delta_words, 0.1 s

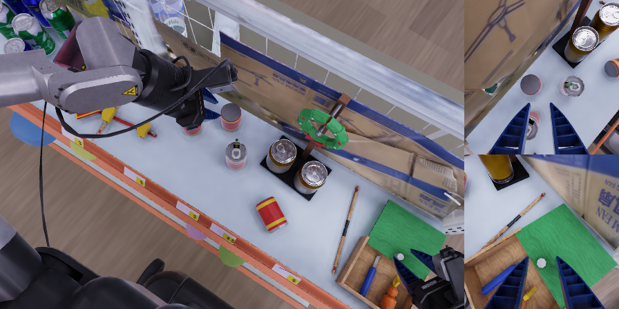R 382 768 -5, -25 76 60, 92 0 38, 40. L -41 665 307, 51 85 13, 18 4 -98, 27. Camera 843, 0 96 29, 100 0 0

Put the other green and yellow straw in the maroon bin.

R open 1 L right 21 down 17 near 35 tipnear 3 cw 2 tipleft 6 open 1
